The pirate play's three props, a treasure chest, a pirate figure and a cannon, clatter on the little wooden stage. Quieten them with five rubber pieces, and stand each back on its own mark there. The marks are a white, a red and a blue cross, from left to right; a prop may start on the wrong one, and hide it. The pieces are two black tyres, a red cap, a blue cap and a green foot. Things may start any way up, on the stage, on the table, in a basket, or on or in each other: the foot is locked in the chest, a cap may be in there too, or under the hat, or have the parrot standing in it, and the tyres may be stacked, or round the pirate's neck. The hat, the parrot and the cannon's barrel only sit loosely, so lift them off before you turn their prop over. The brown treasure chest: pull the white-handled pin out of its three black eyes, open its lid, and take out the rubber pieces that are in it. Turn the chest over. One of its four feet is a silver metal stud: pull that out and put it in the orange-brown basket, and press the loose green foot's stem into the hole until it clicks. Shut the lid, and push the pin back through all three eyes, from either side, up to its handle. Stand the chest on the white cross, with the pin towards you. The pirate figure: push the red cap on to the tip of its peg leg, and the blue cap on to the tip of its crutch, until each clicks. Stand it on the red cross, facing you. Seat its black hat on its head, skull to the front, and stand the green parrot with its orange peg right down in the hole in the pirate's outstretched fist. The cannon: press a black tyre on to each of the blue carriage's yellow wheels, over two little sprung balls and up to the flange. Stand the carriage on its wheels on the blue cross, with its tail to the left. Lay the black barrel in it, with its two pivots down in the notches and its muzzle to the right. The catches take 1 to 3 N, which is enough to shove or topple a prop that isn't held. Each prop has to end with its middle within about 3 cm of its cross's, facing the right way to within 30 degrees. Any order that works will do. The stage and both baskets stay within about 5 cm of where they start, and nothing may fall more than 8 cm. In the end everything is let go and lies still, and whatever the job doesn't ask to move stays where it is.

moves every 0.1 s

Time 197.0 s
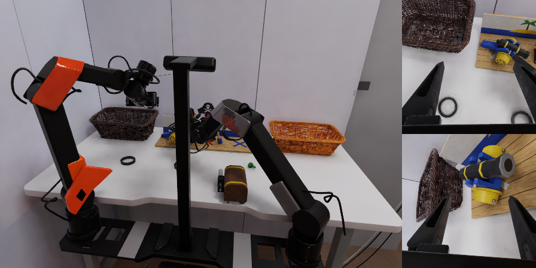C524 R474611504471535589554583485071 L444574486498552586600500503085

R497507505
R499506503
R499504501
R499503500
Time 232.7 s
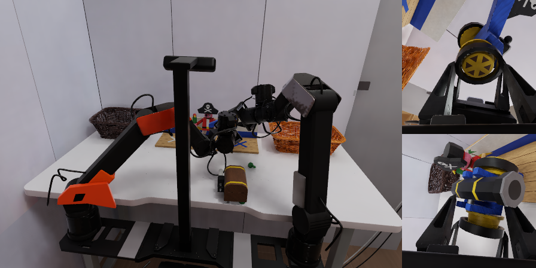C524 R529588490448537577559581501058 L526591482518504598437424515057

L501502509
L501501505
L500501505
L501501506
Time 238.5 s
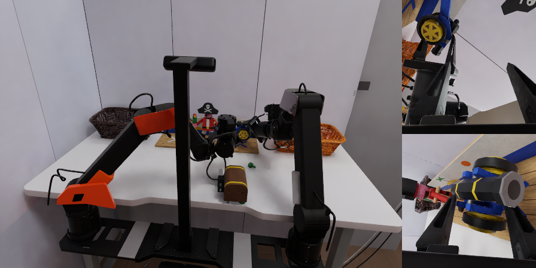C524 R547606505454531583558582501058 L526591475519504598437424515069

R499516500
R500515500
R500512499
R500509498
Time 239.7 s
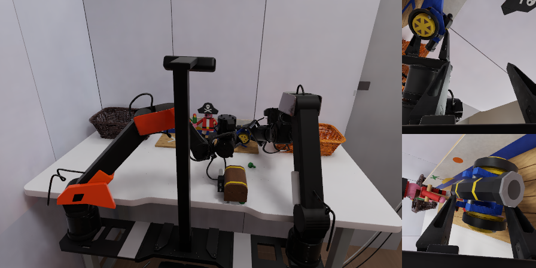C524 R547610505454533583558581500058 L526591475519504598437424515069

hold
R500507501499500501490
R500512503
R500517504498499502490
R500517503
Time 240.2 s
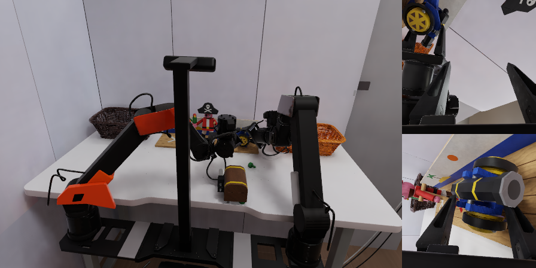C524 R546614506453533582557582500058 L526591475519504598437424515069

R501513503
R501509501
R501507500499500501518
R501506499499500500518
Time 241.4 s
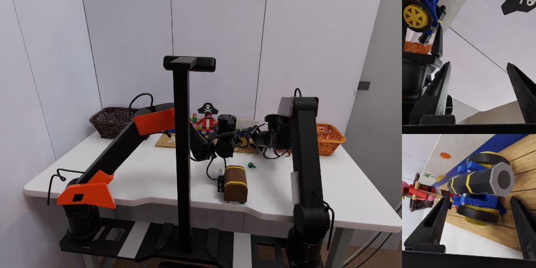C524 R548617504454533582556583498075 L526591475519504598437424515069

R507493488
R505494491
R504494492
R505495493
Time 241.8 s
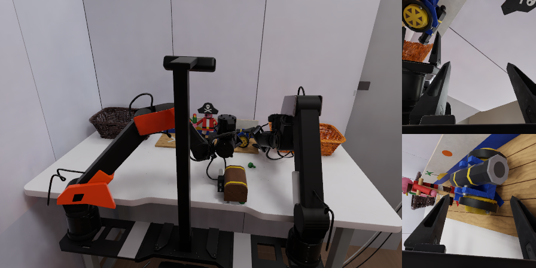C524 R550615501454533582556583498075 L526591475519504598437424515069

R504495493
R504495493
R503496494
R502497497
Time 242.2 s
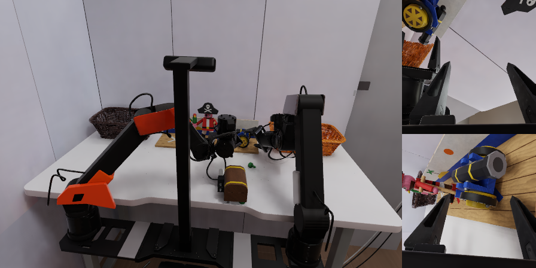C524 R551614499454533582556583498075 L526591475519504598437424515069

R501498499
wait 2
L501500501500503504500
L502501502500506508500
L503500503501509512460
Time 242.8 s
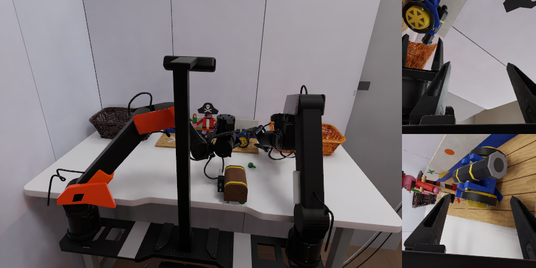C524 R551614499454533582556583499075 L526591475523505597444419518062

L504500502501511515460
L504501500501512515471
L503500499501512516490
L502500498501513516500
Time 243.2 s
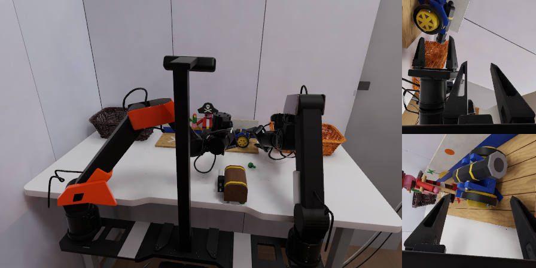C524 R551614499454533582556583499075 L528592475538510592467409523027

L501500498502513515500
L499500496502513515500
L499501495502513515500
L499500493503513515500
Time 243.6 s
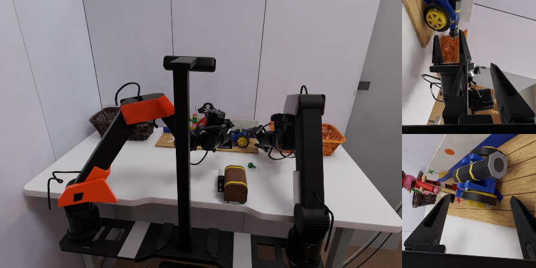C524 R551614499454533582556583499075 L529593473551516584492403524027

L498500492503513514500
L497501490503514514500
L496501490503514514500
L495501489504514514500
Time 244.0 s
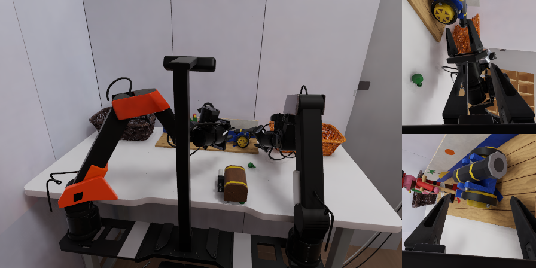C524 R551614499454533582556583499075 L528595469563524574516403517027

L495501487505514514500
L495501486505514513500
L494501486504514512500
L493501485505514512500
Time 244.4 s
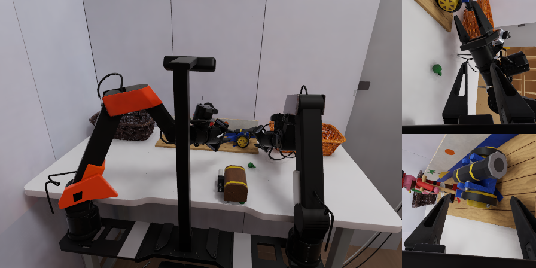C524 R551614499454533582556583499075 L526596464571531563536407504027

L492501484506515512500
L492501483506515512500
L491501483506515512500
L491500482506516511500
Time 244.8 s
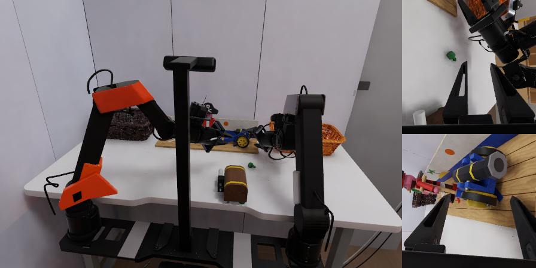C524 R551614499454533582556583499075 L524597457578538550551415486027

L490500482506515510500
L490500482507515510500
L490501481508516510500
L490501481508516509500
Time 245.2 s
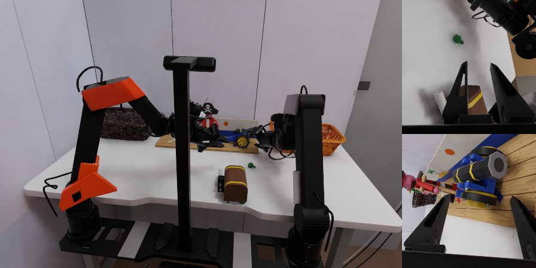C524 R551614499454533582556583499075 L520598450581545537557426465027

L490501481507516509500
L490501481508516509500
L489500482509515508500
L489501481509516508500
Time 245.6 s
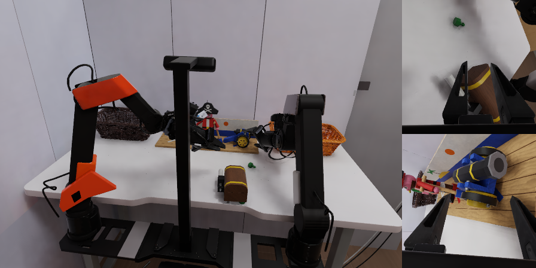C524 R551614499454533582556583499075 L516599443582551526556439443027

L490501481508516508500
L491501482508516508500
L491501482509516508500
L492500483509516507500
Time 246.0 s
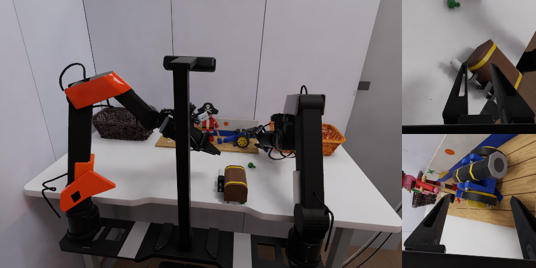C524 R551614499454533582556583499075 L512601437580558515548454425027

L493499482509517506500
L494500483509517506500
L494501484510517507500
L495501485510516507500
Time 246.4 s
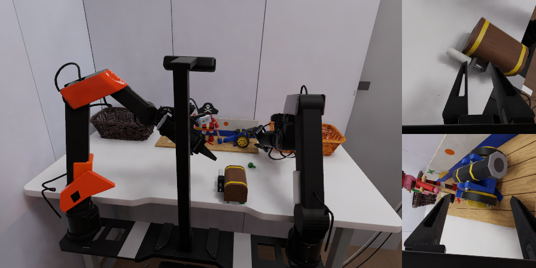C524 R551614499454533582556583499075 L509602431576565506532471410027

L496502485509516507500
L496503485509517507500
L497504487509517507500
L498506488508517507500
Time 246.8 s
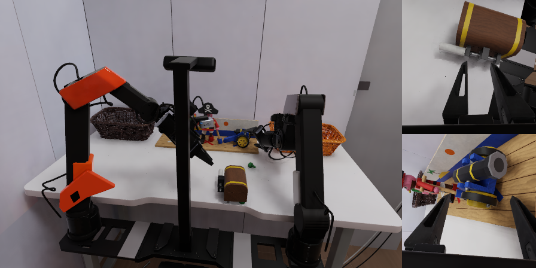C524 R551614499454533582556583499075 L507603427570571499512487402027

L500508489507515507500
L501507492504510505500
L503507495502506503500
L504507496501504503500
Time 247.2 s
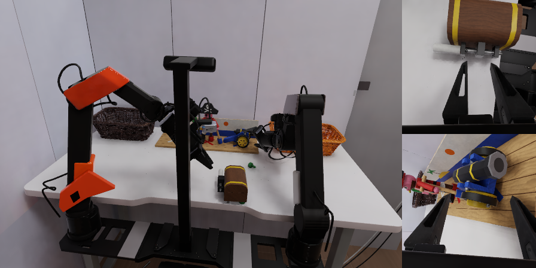C524 R551614499454533582556583499075 L507605425566575496501494400027

L504508496501504503500
L505509496501504502500
L504509497501504502500
L503506497501503502500
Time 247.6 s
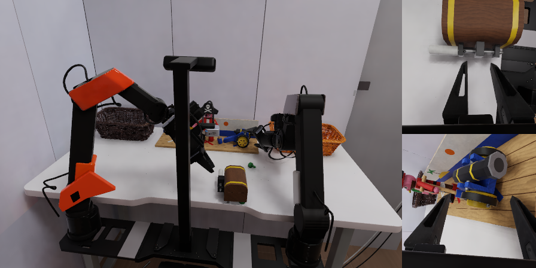C524 R551614499454533582556583499075 L508608424564577495497495400027

L502503497
L501501498
L501501498
L501501498
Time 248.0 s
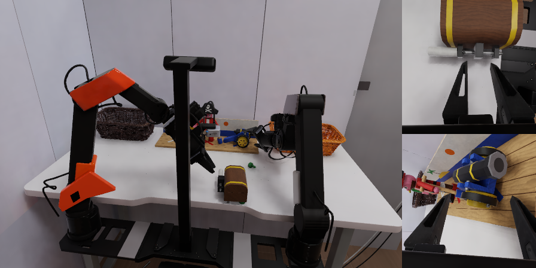C524 R551614499454533582556583499075 L508608424564577494496496400027

L501501498
hold
hold
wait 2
L504508499
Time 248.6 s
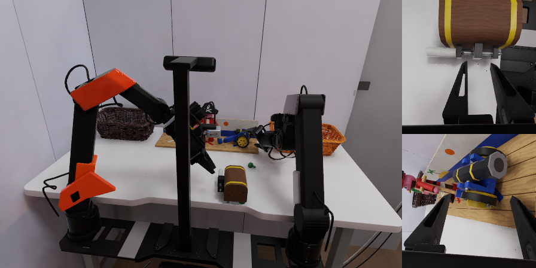C524 R551614499454533582556583499075 L509608423563577494496496400027

L507515498500502500500
L507516498
L506515498
L506511498
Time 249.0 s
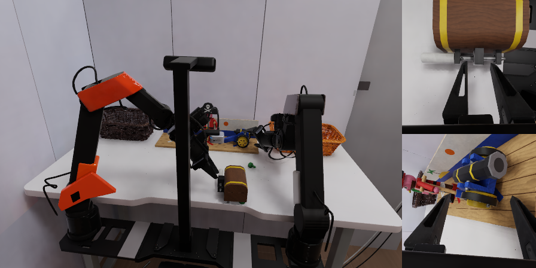C524 R551614499454533582556583499075 L511613423563577493494496400027

L506510498
L505509499
L503506500
L503506500
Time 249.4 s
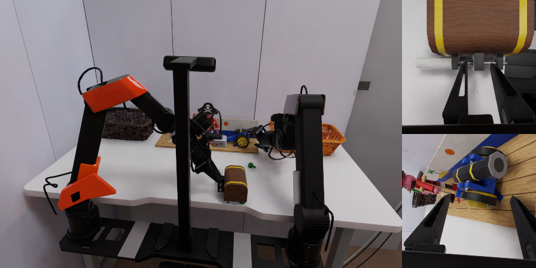C524 R551614499454533582556583499075 L513616422563577493493496400027

L504506500
L505507499
L503505500500500500473
L501503500500500500473
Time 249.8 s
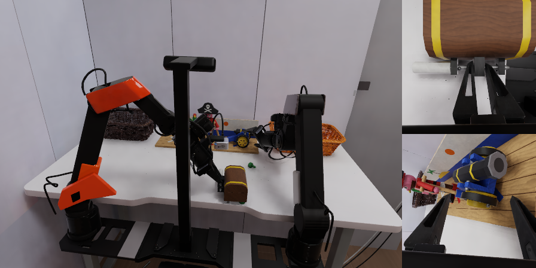C524 R551614499454533582556583499075 L515618422563577492493496400013

L500501500500500500487
L500500500500499500489
L500500500499499500489
L500501500499500500489
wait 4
L500490500
L500478500
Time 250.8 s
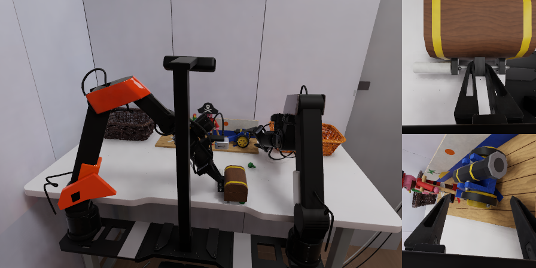C524 R551614499454533582556583499075 L514617422561579492493495400012

L495474511498495500490
L492472522496490499490
L487474531495486499490
L484476533493484499490
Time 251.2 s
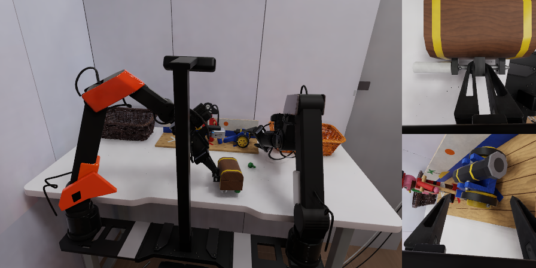C524 R551614499454533582556583499075 L509611429559581494508487401012

L490482522496489499490
L489483521496489499490
L486483523493487499490
L481482528491483499490
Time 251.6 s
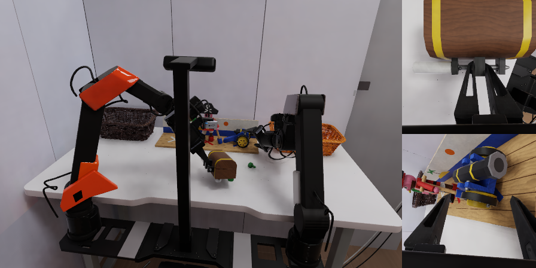C524 R551614499454533582556583499075 L504609438557582496526478406012

L481481527492483499490
L482481521491484499490
L482481520491484498490
L483481518491484498490
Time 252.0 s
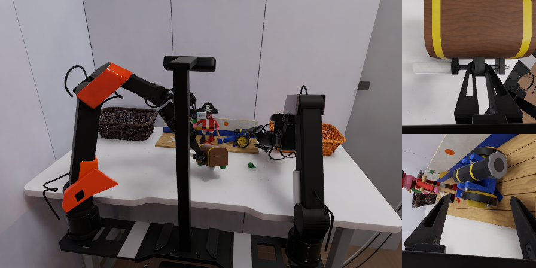C524 R551614499454533582556583499075 L496605446556583497548465419012

L484482517490484498490
L486482514490485497490
L486483513490485497490
L487482510490486497490
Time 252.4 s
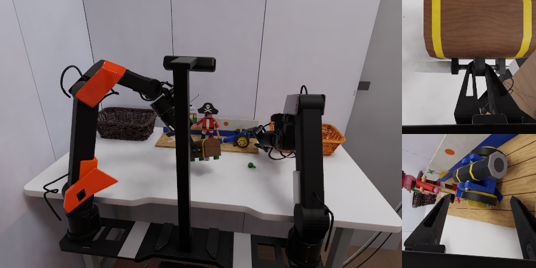C524 R551614499454533582556583499075 L490601450557582495563453439012

L489482509489486497490
L492483508489486497490
L493483507489487497490
L496484505488488496490
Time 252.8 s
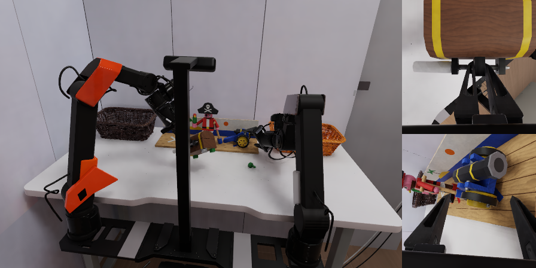C524 R551614499454533582556583499075 L487597453559580491572442462012

L498485505487487496490
L501486504486488496490
L503487503486489496490
L507487503486490496490
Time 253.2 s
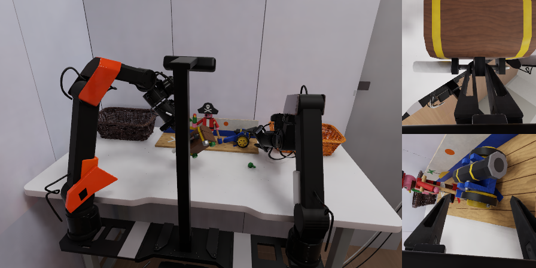C524 R551614499454533582556583499075 L487593453564575485575435489012

L510487502486490496490
R501495491501498500500 L514488503485491496490
R501491481502497500500 L516489503485492496490
R498484473504495500467 L518491505486493495490
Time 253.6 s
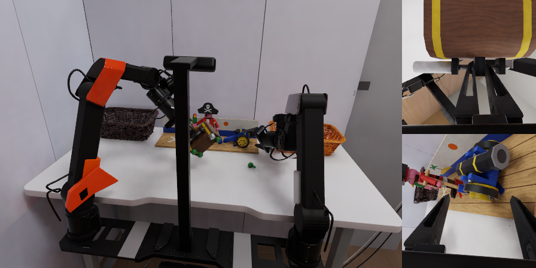C524 R551612494451532581556583502069 L493590453569569477572432514012

R493480469506493500467 L518493506487494495490
R492481472505494499479 L516494506491495496490
R489480474506492500500 L518494510491495496490
R484477473507489501500 L520494512490495495490
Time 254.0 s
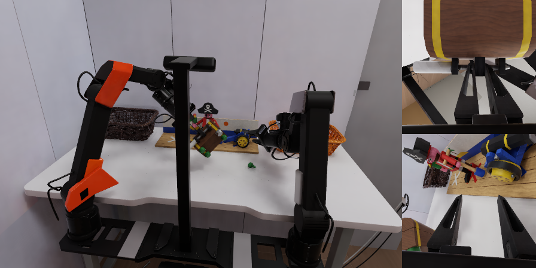C524 R547605484442526577555582514043 L499588455574561472568433532012

R485479476507490501500 L519495513491495495490
R483478478507490501500 L518499521491493496490
R481476479508489501500 L517499530491491495490
R483479482507490501500 L514499530494492495490
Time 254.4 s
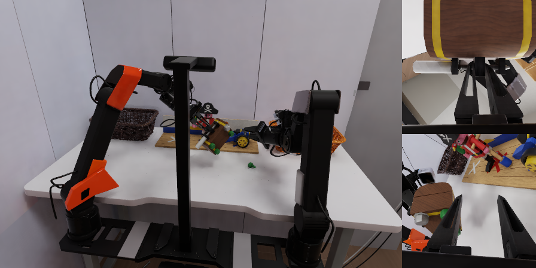C524 R541597476432518571551581529043 L506589463579554471561437548012

R485480485506491502500 L507500525497494497490
R486483488505492502500 L502498520499495498490
R487485489505493501500 L500496519500496497490
R490488491504494501500 L500495516500496497490
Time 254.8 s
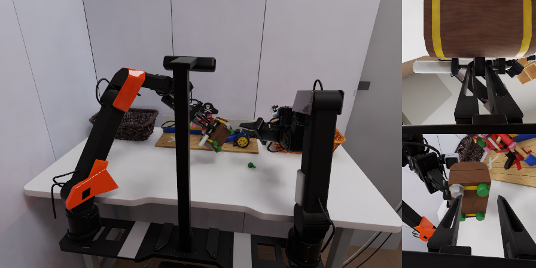C524 R536591471424512564547579539043 L507591471582552475556438555012

R492490493503495501500 L501495512500497498490
R493493496502497501500 L500494506
R492494498502497501500 L500493502
R492494499502497501500 L500494501
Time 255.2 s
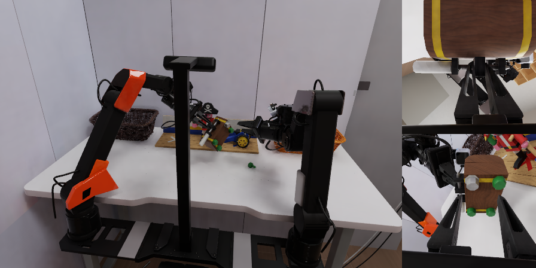C524 R534589470422510561544578544043 L507591473582552476555438556012

R492495499501497501500 L500493501
R492495500501497501500 L500493501
R492495500502497501500 L500494500
R494497500 L499495500
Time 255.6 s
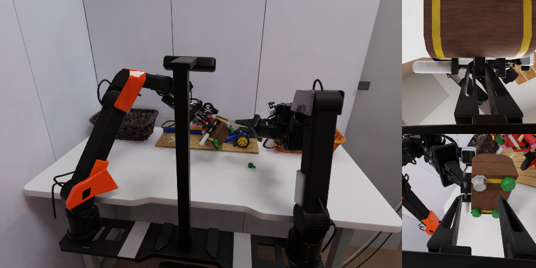C524 R531587469420508559542578547043 L508590473582551476555438556012

R497499501 L499495500
L500496500
L500498500
hold
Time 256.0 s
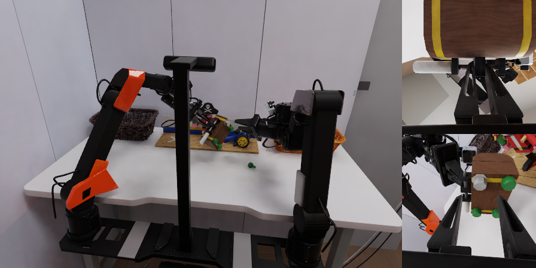C524 R531586469419507559542577548043 L507589473583551476554437556012

hold
hold
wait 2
R493502503
R487503506499499501500
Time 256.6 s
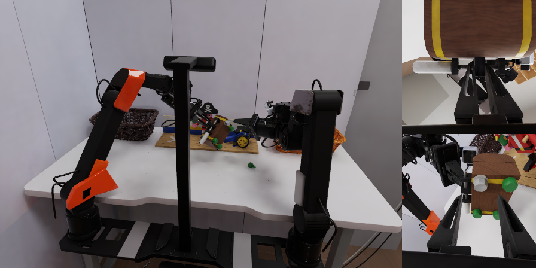C524 R529586470419507558541578548043 L507589473583551476554437556012

R488503506
R491503507
R493502507
R493501506
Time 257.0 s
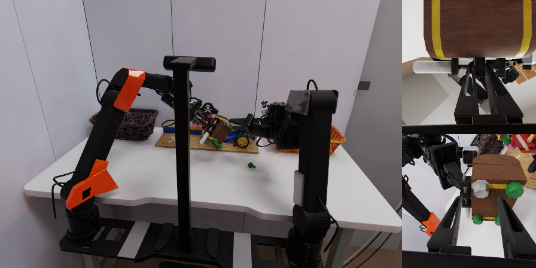C524 R525587472418507557540578548043 L507589473583551476554437556012

R494501505
R496501504
R496501504
R495501505
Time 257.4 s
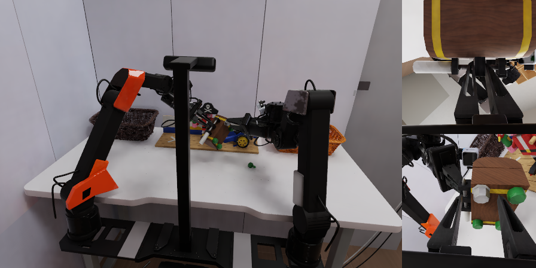C524 R524587474418506557540578548043 L507589473583551476554437556012

R495501504
R497501503499500500460
R500501501499500500460
R500501501500500500471
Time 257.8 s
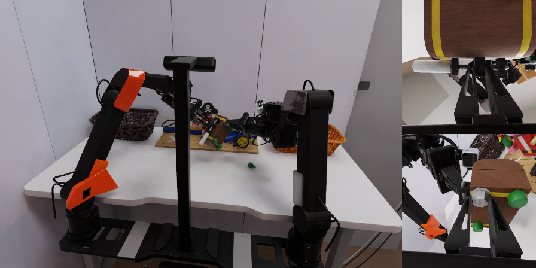C524 R522587475418507557540578548019 L507589473583551476554437556012

R501501501500501500482
R501501501500501500482
R500501500500500500482
hold
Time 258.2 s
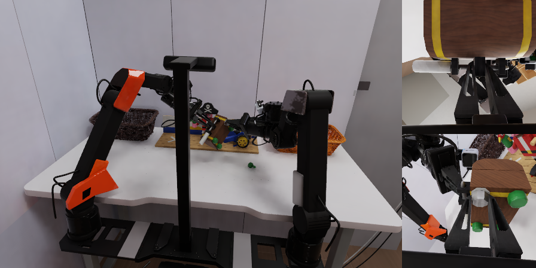C524 R522587475418506557540578548019 L507589473583551476554437556012

hold
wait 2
R505500495 L497504502498498502490
R510501490 L494508504495496504490
R513501486 L488515507491493508490
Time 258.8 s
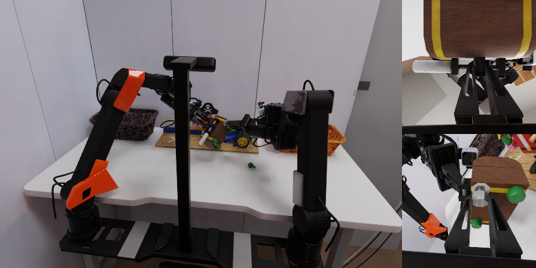C524 R524589473418507557539579547019 L506590474582552477554441560012

R514500486 L484521510489491511490
R522497488501503499490 L486522508489492510490
R529497490501505498490 L488519506491494509490
R533497503501510495490 L493513503494496506490
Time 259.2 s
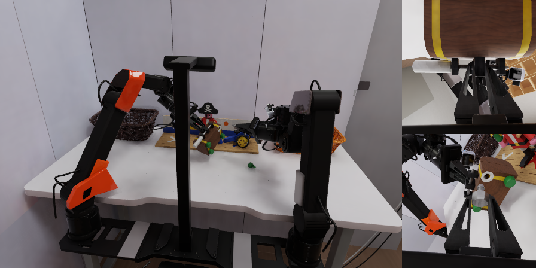C524 R533590469421510560543578544019 L501596476578559478554455571012

R533497515500513493490 L497507502497498502490
R527496517500511494490 L500504501
R525495521501511493490 L499504500
R526498525499512492490 L499503500
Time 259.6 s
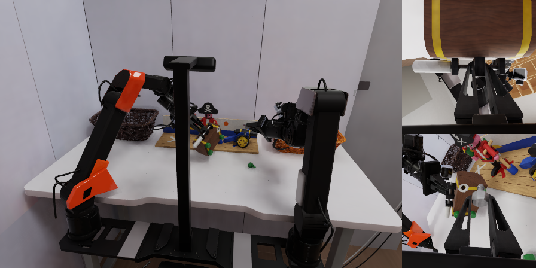C524 R543591476433519572557574534019 L501597477577559478554456572012

R524498523498510493490 L499503500
R524498523498509492490 L500502500
R526501526496510490490
R523501523496509491490
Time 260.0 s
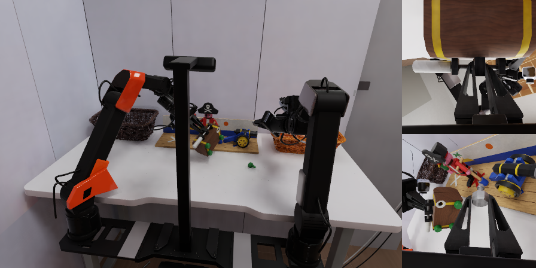C524 R553591485446530579570568522019 L501597477577559478554456572012

R523502522495508491490
R526506524493508489490
R523505521495507491490
R523505521494506491490
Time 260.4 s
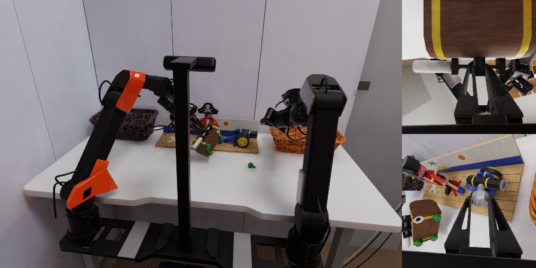C524 R562594493459543581580559509019 L501597477577559478554457572012

R527509522492506489490
R524506520493506491490
R525508519493506492490
R528510519491506490490
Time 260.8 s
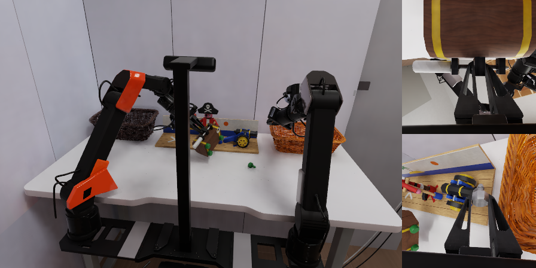C524 R572597500472556578588548496019 L501597477577559478554457572012

R527508518493505491490
R527508517493505491490
R531510517492506490490
R531510517493506491490
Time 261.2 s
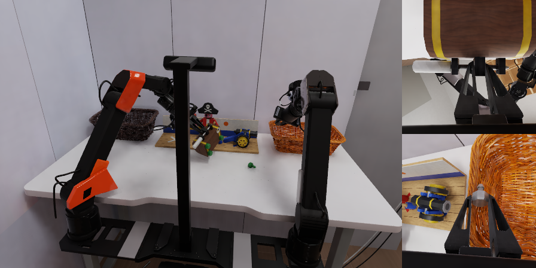C524 R583600506487567573592535485019 L501597477577559478554457572012

R531511517493506492490
R533512515493506491490
R536512516494507490490
R530519513495506492490
